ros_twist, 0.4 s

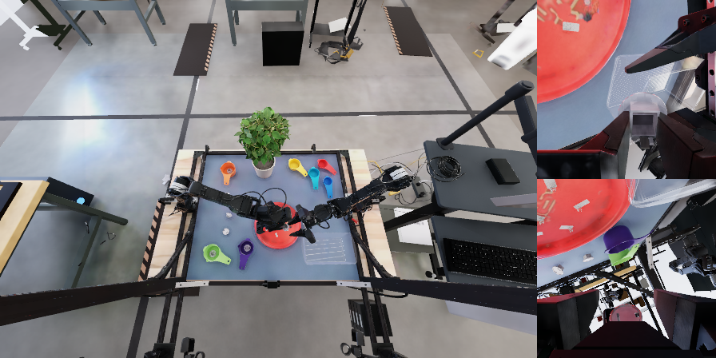R -141 -83 146, -32 87 -37, -90 -16 41, 53. L -135 -51 175, -17 -67 -72, 22 -74 63, 17. Camera -301 19 1035, 43 0 -90, 0 -100 0

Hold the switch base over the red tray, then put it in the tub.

right_twist: {linear: {x: 0.000, y: 0.000, z: 0.000}, angular: {x: 0.00, y: 0.00, z: 0.00}}
right_gripper: {position: 0.052}
left_twist: {linear: {x: -0.002, y: -0.018, z: -0.019}, angular: {x: 0.00, y: 0.00, z: 0.00}}
left_gripper: {position: 0.000}
